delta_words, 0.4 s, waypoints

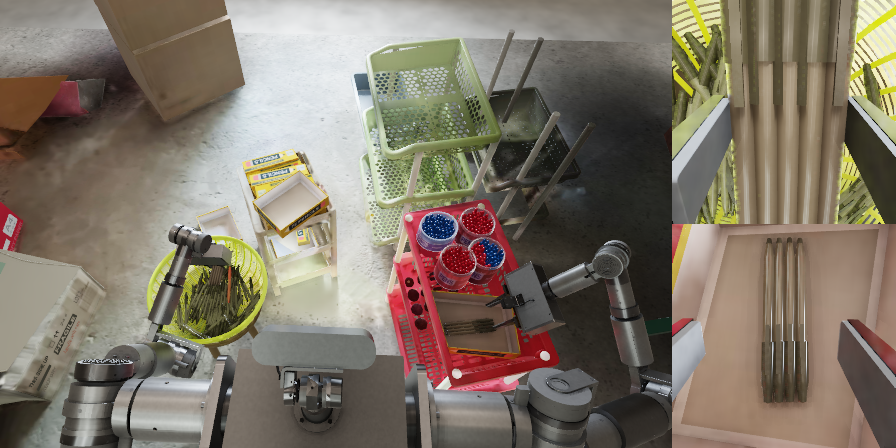R 408 1032 383, -53 84 -5, -9 1 100, 52. L -408 1263 646, 10 98 18, 99 -9 -6, 41. Camera 1700, 0 84 54, 100 0 0

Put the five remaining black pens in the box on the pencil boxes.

R right 1 away 2 tipaway 0 L right 71 up 168 away 57 tipaway 2 cw 13 tipleft 3 close 3
